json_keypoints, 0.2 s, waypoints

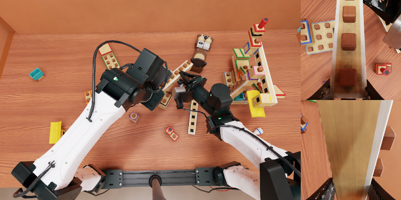R 374 -95 184, 80 56 -21, 34 -14 93, 32. L 279 18 240, 27 -31 -91, -65 -75 7, 31. Camera 60 34 796, 34 -1 -94, -3 -100 0
{"right": {"points": [277.7, -161.8, 209.1, 365.3, -91.3, 159.8, 382.9, -98.5, 207.8]}, "left": {"points": [247.0, 55.6, 349.6, 262.3, -1.4, 241.9, 295.8, 37.2, 238.5]}}

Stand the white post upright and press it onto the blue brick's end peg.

{"right": {"points": [279.0, -161.8, 209.0, 371.5, -93.4, 173.6, 378.6, -96.3, 192.1]}, "left": {"points": [247.0, 55.6, 349.6, 253.3, -11.7, 242.9, 304.8, 47.6, 237.5]}}
